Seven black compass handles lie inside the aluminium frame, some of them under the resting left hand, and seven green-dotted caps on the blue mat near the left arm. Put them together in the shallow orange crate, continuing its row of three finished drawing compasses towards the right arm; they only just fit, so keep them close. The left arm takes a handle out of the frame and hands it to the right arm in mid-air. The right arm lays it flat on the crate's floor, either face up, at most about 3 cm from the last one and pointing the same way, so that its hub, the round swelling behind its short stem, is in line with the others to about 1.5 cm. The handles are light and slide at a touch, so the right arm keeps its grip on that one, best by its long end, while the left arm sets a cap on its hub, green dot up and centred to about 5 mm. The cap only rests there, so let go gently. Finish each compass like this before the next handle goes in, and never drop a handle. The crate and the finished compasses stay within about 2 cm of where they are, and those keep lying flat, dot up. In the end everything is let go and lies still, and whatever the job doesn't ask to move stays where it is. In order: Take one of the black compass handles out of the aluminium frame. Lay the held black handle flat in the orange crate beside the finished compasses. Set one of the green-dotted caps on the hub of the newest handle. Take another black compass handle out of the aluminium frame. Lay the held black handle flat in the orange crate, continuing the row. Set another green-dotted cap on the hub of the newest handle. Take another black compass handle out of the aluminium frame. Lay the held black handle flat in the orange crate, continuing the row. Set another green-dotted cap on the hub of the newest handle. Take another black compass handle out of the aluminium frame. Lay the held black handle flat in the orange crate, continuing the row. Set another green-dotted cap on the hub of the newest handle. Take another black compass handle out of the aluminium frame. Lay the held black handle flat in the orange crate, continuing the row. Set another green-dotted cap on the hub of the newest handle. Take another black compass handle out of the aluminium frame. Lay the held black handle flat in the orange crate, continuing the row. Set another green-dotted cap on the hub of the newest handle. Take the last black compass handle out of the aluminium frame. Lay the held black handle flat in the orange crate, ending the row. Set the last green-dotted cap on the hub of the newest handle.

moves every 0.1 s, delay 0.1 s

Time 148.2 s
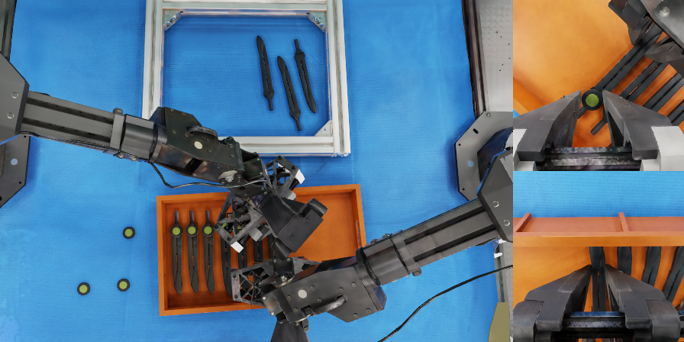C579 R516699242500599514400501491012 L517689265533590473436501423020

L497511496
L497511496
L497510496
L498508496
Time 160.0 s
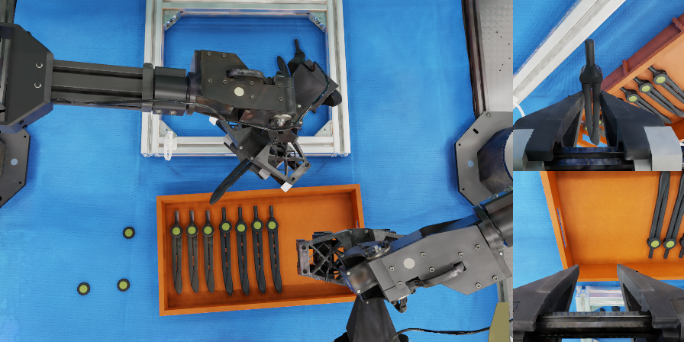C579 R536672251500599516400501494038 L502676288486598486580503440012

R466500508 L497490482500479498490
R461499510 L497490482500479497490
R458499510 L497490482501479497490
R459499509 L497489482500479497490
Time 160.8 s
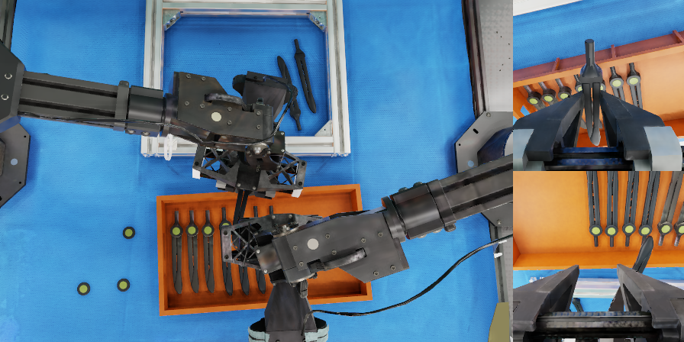C579 R511671256501599516400502495038 L500676278496598482599502490012

R477498505 L499490496500485498490
R482499504 L499492498500488498490
R487501504 L500491498500491497490
R488502503 L499491498500492498490
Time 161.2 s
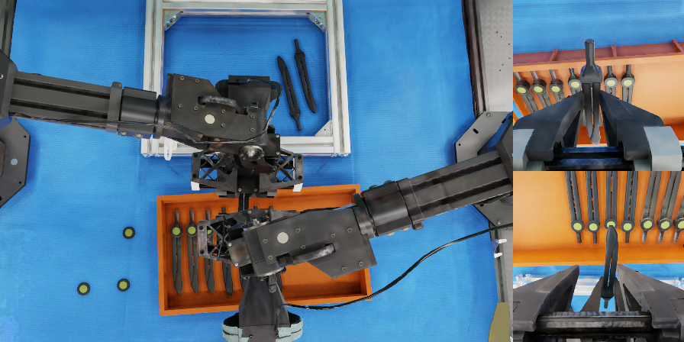C579 R505670257501599516400502495038 L500676277499598481600502506012

R492506502 L499491498501495498490
R495509502 L499491498
R497510501 L499492498
R498509501 L500492498
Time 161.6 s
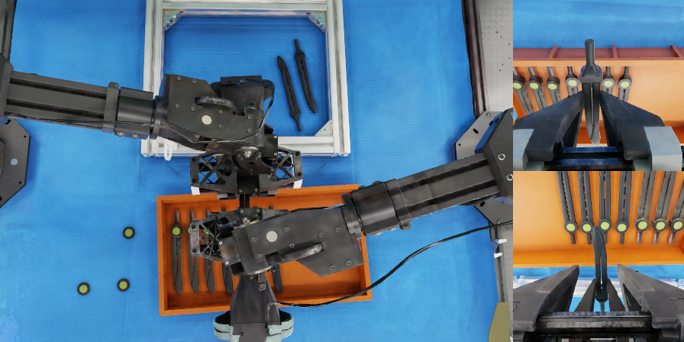C579 R503672257501599516400501495038 L499676276500598482599502511012

R500510501 L500492498
R501511502 L500493499
R501512502 L500496499
R501509502
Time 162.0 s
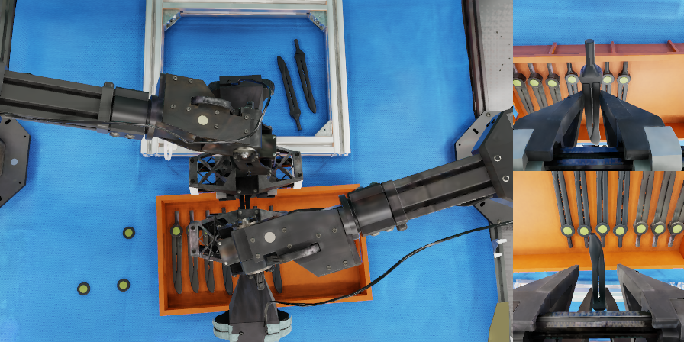C579 R503674257500599515400501494038 L500674276501598482599501511012

R501507502
R501505502
R501504501
R501503502
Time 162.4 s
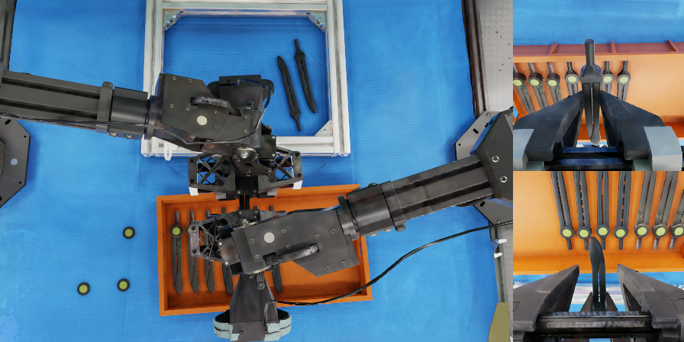C579 R503676257500599516400501494038 L499674276501598482599500510012

R501504502
R501503501
hold
hold
hold
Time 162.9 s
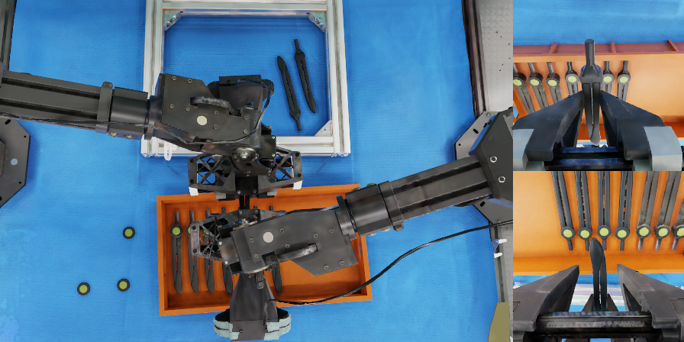C579 R503677258501599516400502494038 L499674276501598482599500510012

hold
R500500500500500500462
R501500500500500500462
R500500500500500500477
R500499500500500500489
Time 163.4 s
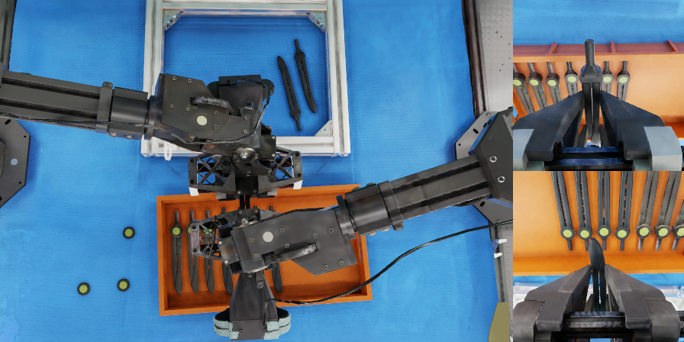C579 R503677258501599516400502494012 L500674276502598482599500511012

R500500500500500500489
R500499500500500500489
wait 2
L500499501500500500520
L500497501500500500520
R500504500 L500493501500500500515
R500509500 L501491501
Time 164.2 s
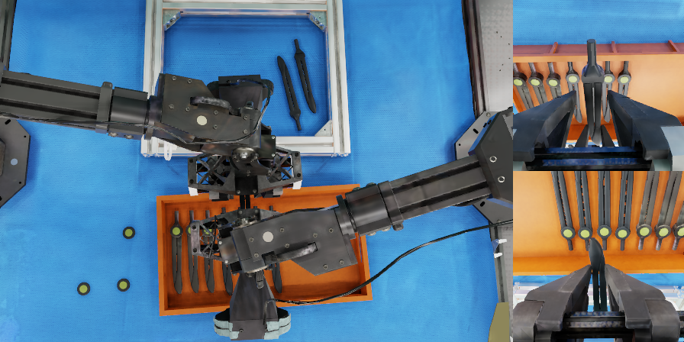C579 R503677258501599516400502494012 L499674276501598482599501511030

R499515500 L499489500
R499519500 L499489501
R500515500 L492492500
R500509500 L484497500
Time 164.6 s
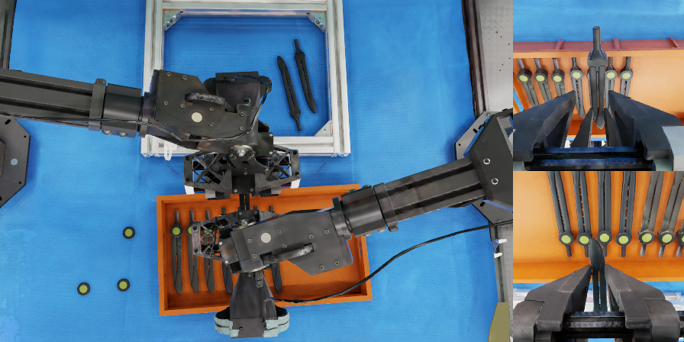C579 R503682258501599516400502494012 L497670276501598482599501510030

R504504497 L480499498500502499500
R507502494 L479500496501505500500
R516500485499499500490 L478501493503512500500
R523497477 L477502491505518500500
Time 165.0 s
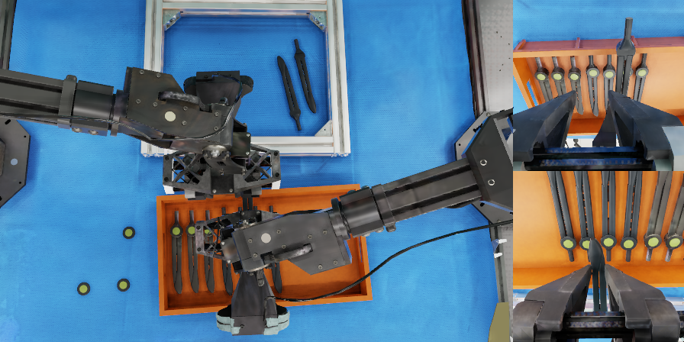C579 R506685258503599516400504496012 L490670275500599483600501505030

R528493469499497502490 L477502489506521499500
R530492466498496502490 L478502488506522499500
R530497468498497502490 L478502487506522499500
R529502470498497502490 L478503487506522499500
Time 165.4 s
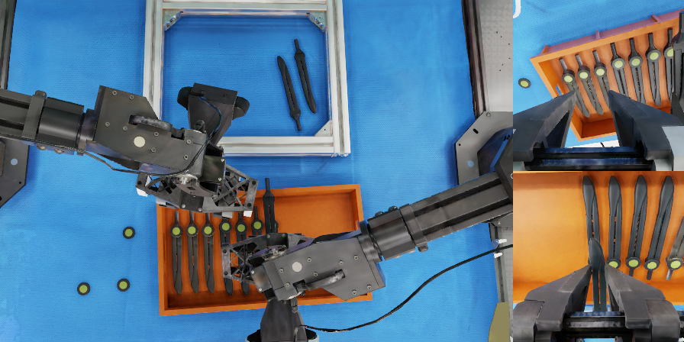C579 R515685249503599516400504494012 L483669272498599489598500481030

R522508476498498502490 L477503486506522498500
R517513482 L478503487506522498500
R509514489 L478503487506523497500
R504514493 L478504487506523497500
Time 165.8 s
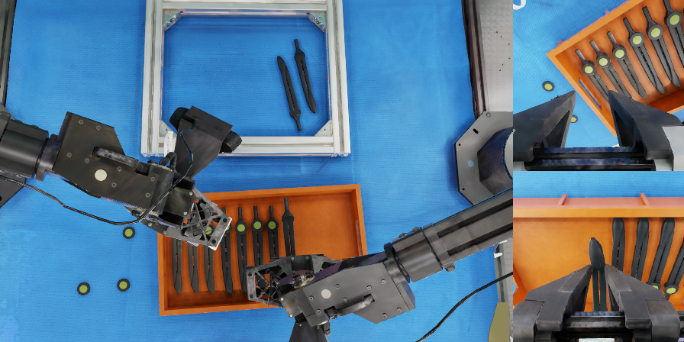C579 R523690242502599515400503492012 L475669266499600497588500452030

R502512495 L479504486506523496500
R502512496 L479504487506522496500
R502508496 L479503487505523496500
R502505496 L478504487505523496500
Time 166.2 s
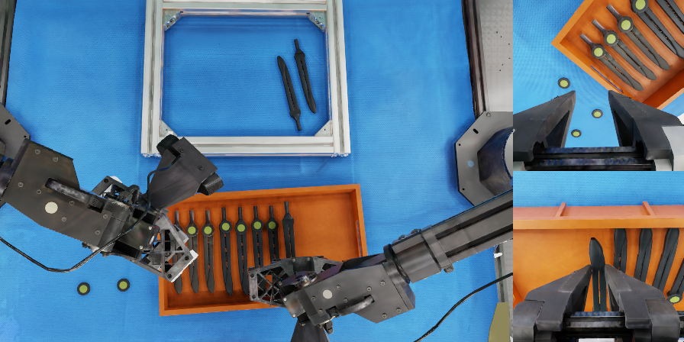C579 R522693242501599514400502492012 L467669261505600503571499430030

R503504497 L479505487505522496500
R502503497 L480504486505523495500
R502502498 L479505486504523495500
R501501498 L479505486504523495500
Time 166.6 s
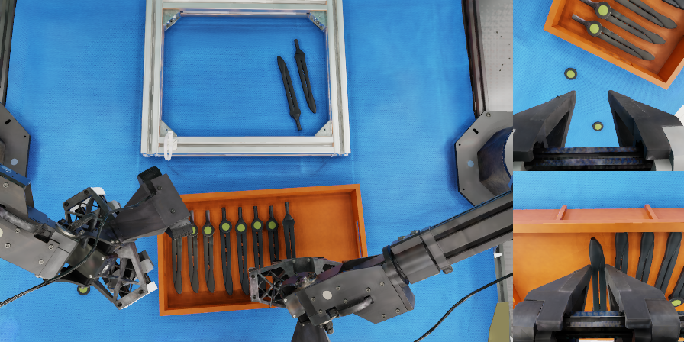C579 R523693241501599514400502492012 L460668256512599505549499413030

L479505486503523495500
L479505486503523495500
L479510486503523495500
L479515486503523494500
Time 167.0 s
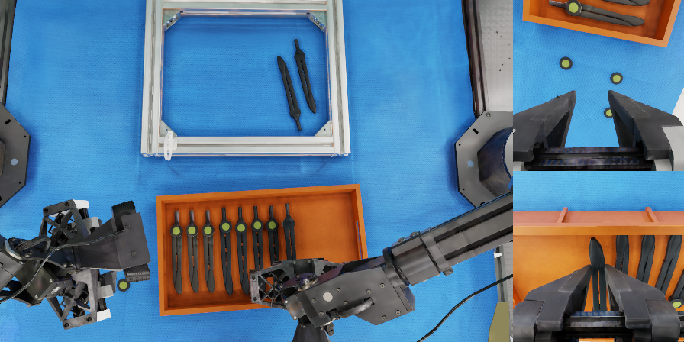C579 R523694241501599514400502492012 L453668251519598503526498404030

L480524485502523494500
L479531485502523494500
L479535485502523495500
L480534486501522495500
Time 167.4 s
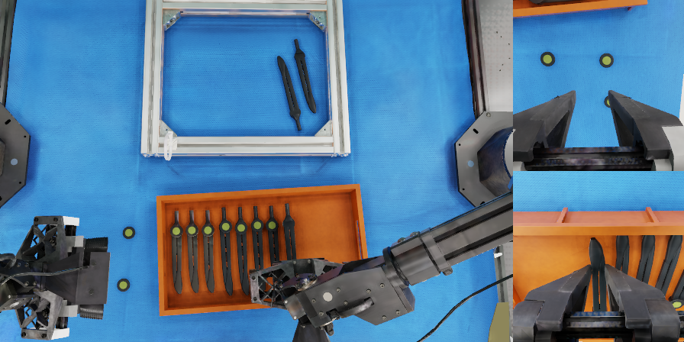C579 R523694241501599514400502492012 L446675245528596498499498400030

L486526491502516497500
L489525493502513498500
L490526495502511499500
L489525495502510499500
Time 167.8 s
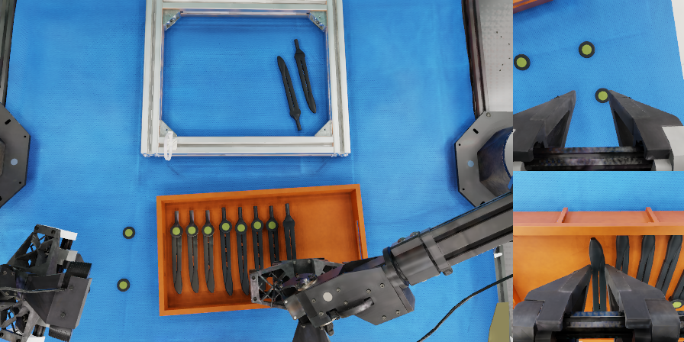C579 R523694241501599514400502492012 L441682241533594491478498403030

L491522496502508499500
L493518497502506500500
L496517500502504501500
L497517501502503501500
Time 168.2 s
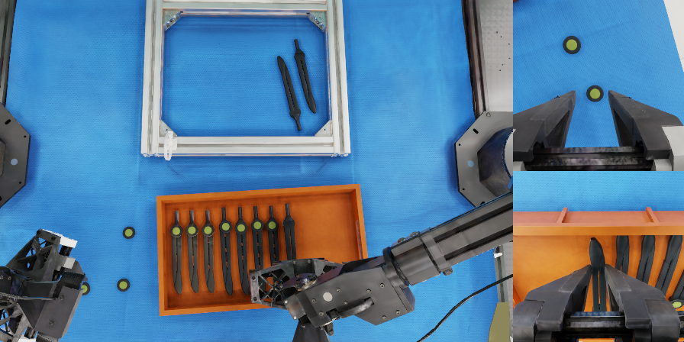C579 R523694241501599514400502492012 L439686239534593487471498404030

L497517501502502501500
L497518501503502501500
L496518501503502501500
L496516502503502502500
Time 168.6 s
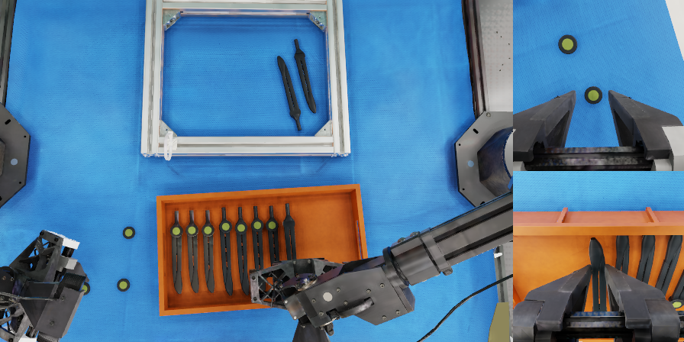C579 R523694241501599514400502492012 L439689238534593487469498405030

L497513502503501502500
L498512503502500502500
L498511503502500502500
L498510502502501502500
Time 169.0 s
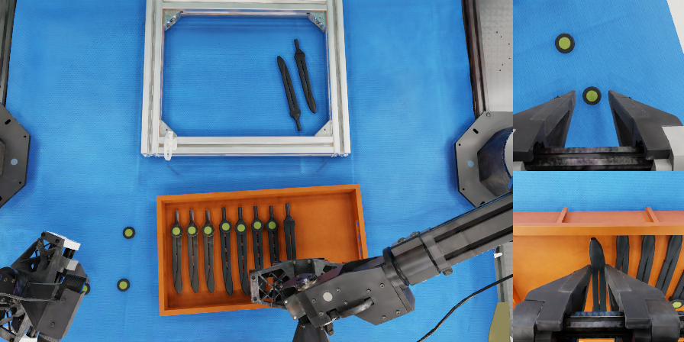C579 R523694241501599514400502492012 L439690238534593486468498405030

L498510503503500502500
L498510503503500502500
L499507503
L499504502
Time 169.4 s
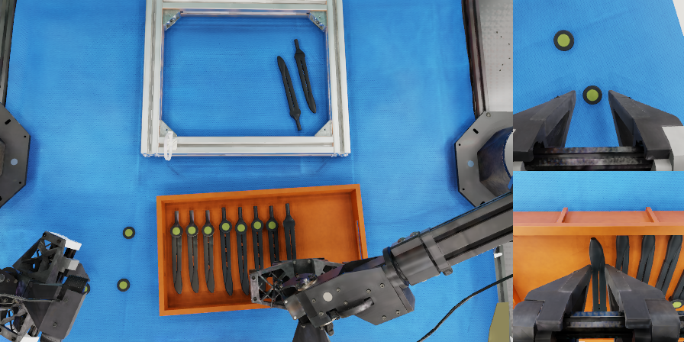C579 R523694241501599514400502492012 L438692238533594488468499405030

L500502501
hold
hold
hold
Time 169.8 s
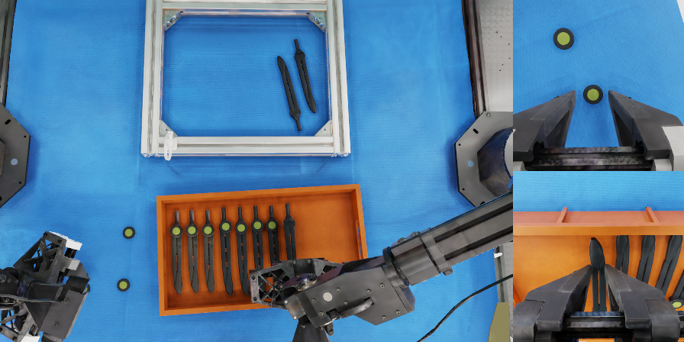C579 R523694241501599514400502492012 L438692239533594488468499405030

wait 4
R500502499500499500504 L500504500
R501503500 L500509501
R501506499 L500509501
R501508498 L500507501
R501510499 L500505501
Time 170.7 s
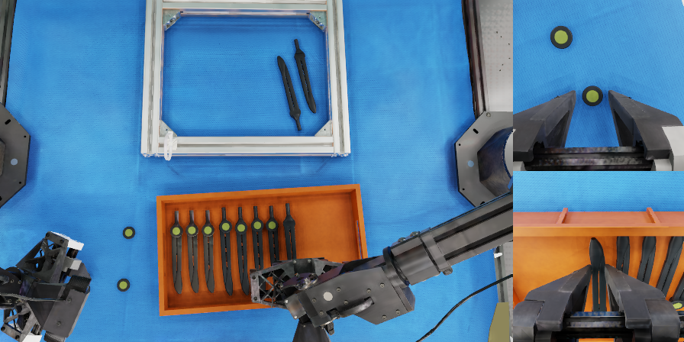C579 R523694241500599514400502491012 L438695239532594488468499405030

R501511499 L500503501
R501510499 L500502501
R501509499 L500502501
R501507498
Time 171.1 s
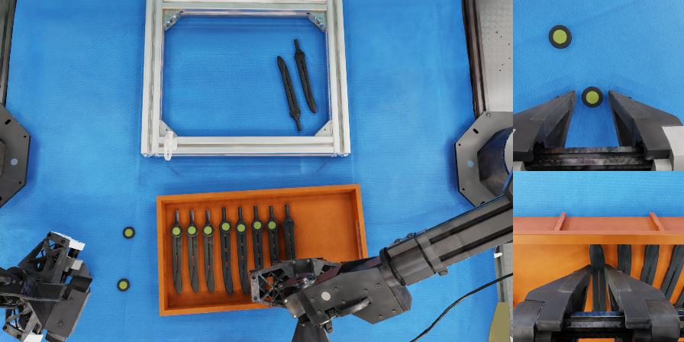C579 R523697241500599514400502491012 L438696239532594488467499405030

R501506499 L500502501
R501505499
R500503499 L500502501
R500503499 L500502501
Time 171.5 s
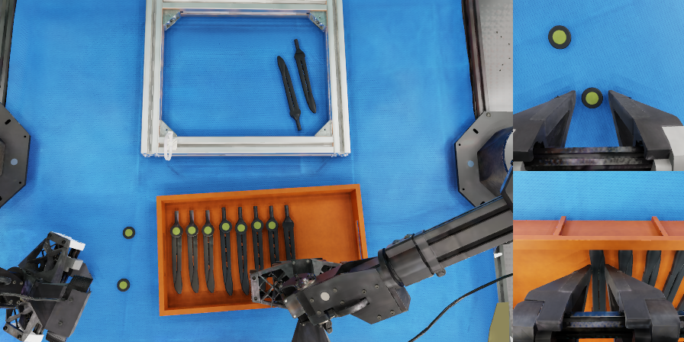C579 R523698241500599514400502491012 L438696238533594488467499405030

R501503499 L500502501
R500502499 L500502501500500500494
L499502501500499500494
L499503502501499501487
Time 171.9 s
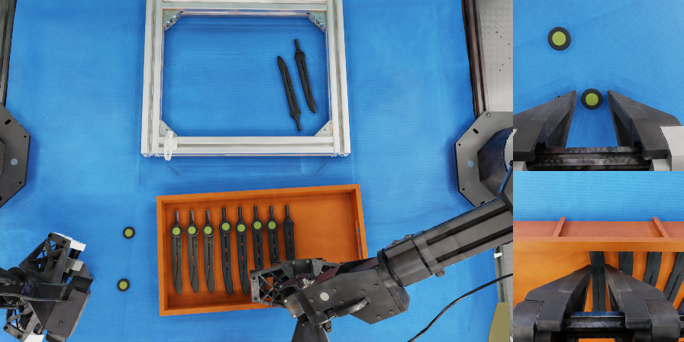C579 R523699241500599514400502491012 L439696238533593488468499405026

L498503502501500501487
L498502501501500501488
L498502501500500501489
L498502501500500501494
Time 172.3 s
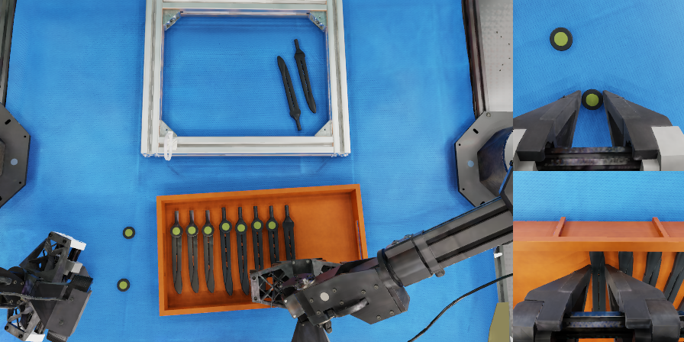C579 R523699241500599514400502491012 L439696239533594488468499405020

L498503501501500501494
L499494500501500500494
L498487501501500501504
L502472501
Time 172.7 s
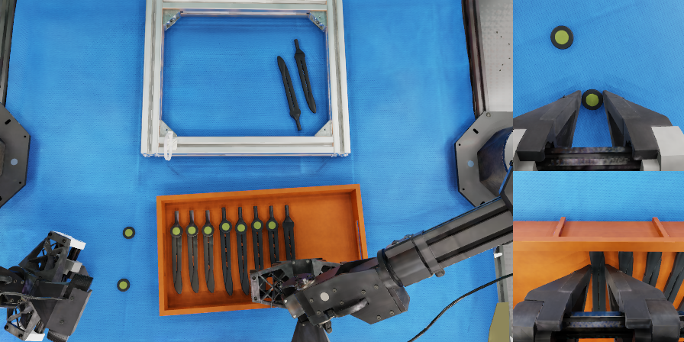C579 R523699241500599514400502491012 L438696239532594489468500405020

L506459497498501499500
L507464497497500498500
L518473501497504497500
L527478503497510497500
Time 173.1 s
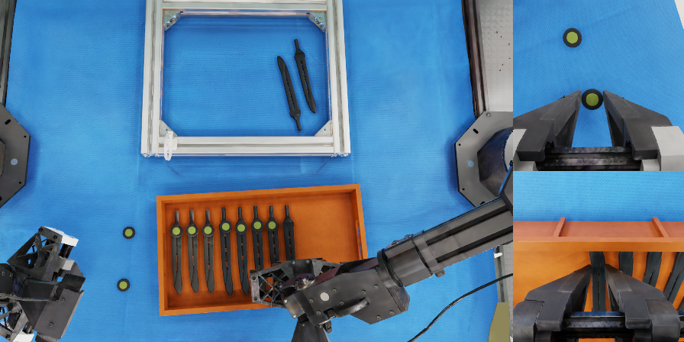C579 R523699241500599514400502491012 L439686241531594489463501407020

L538483507496515496500
L542488508494517495500
L544491509494515495500
L544492508494511496500
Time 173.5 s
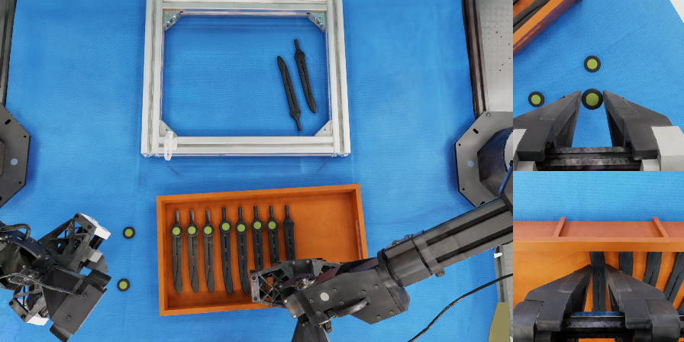C579 R523699241500599514400502491012 L449683244531593481445502417020

L544494509495506498500
L545494509496501498500
L545493510497499498500
L544493510498499499500
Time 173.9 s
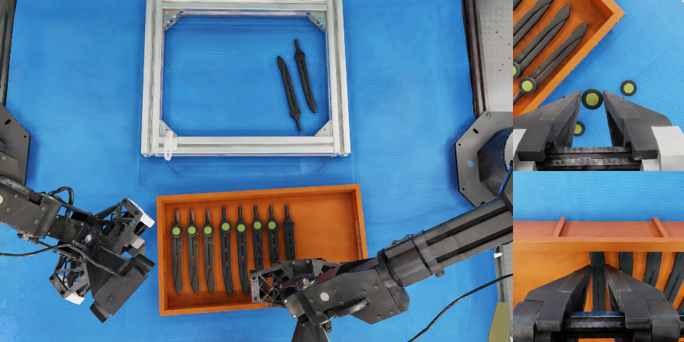C579 R523699241500599514400502491012 L465683249530592476437500422020

L544493511
L545494511
L545493511498498498500
L545492511498499497500
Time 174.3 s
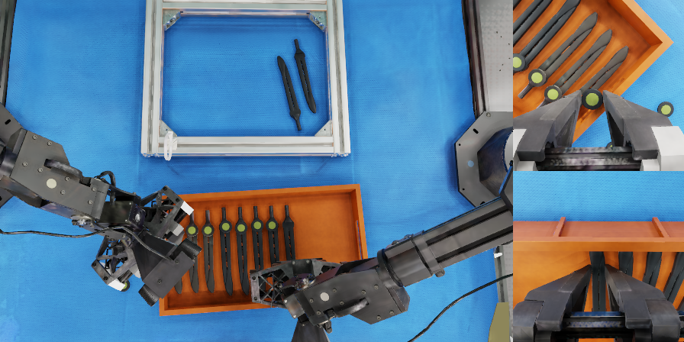C579 R523699241500599514400502491012 L478684253529592476437499422020

L545492512499499497500
L545492513
L546491513
L546491512
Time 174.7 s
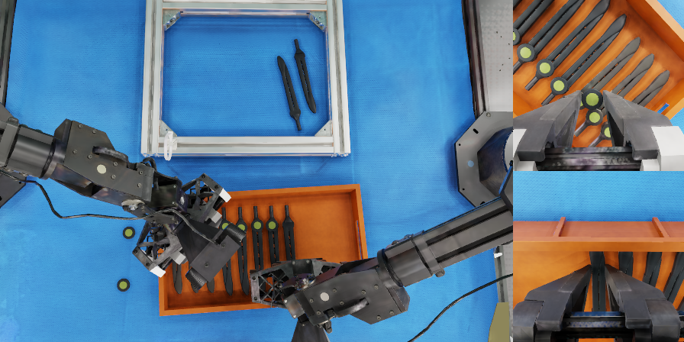C579 R523699241500599514400502491012 L492684258529592476438499422020

L546490513
L545489512499500497500
L532490509
L529491507499500497500
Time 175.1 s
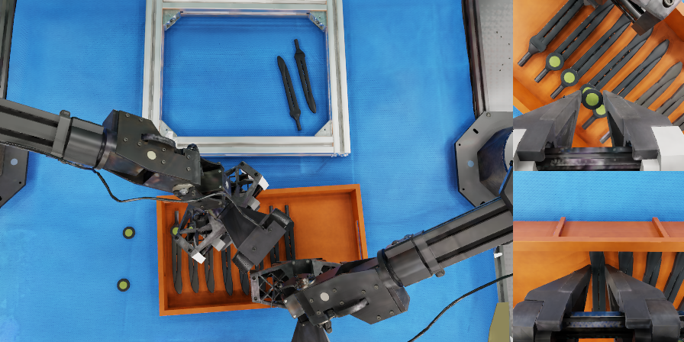C579 R523699241500599514400502491012 L504685263529593476438499421020

L529492506499500497500
L529492507499500497500
L523490506499500497500
L520490505499500496500
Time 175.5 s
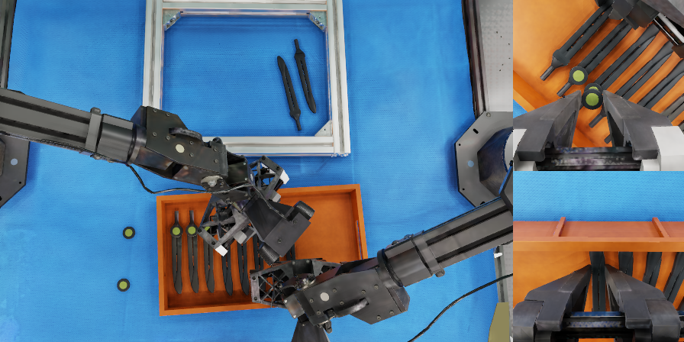C579 R523699241500599514400502491012 L511686265528593476438498422020

L519491504499500496500
L518490503499499496500
L517490503499499497500
L516489503499499497500
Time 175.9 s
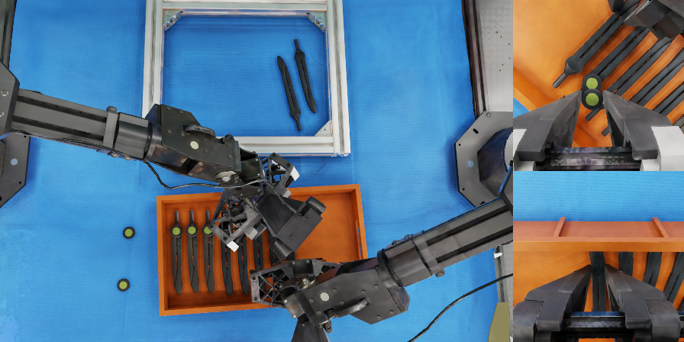C579 R523699241500599514400502491012 L515688266528593476438498422020

L516489503499500496500
L514488504499500496500
L512489503499499496500
L511490502499499496500
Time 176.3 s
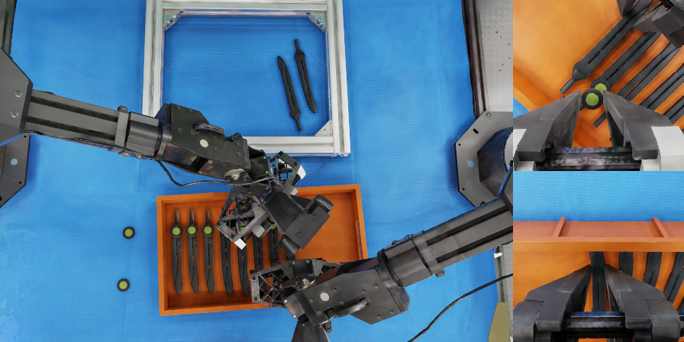C579 R523699241500599514400502491012 L517689267528593475438498422020

L510489501499500496500
L510487500499500496500
L509485500499500496500
L508486501499500496500
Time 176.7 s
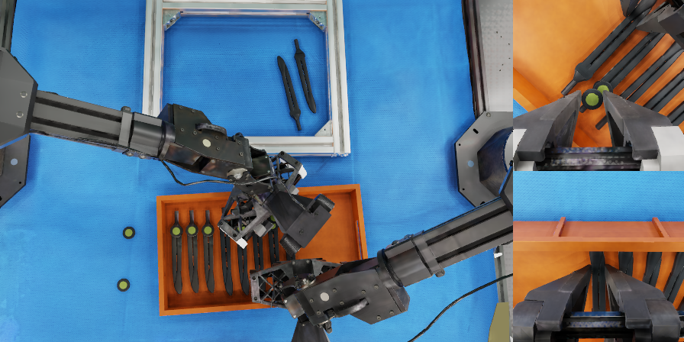C579 R523699241500599514400502491012 L517690267528593475438498422020

L508486501499499496500
L508486500499499497500
L507486501500499497500
L505489500
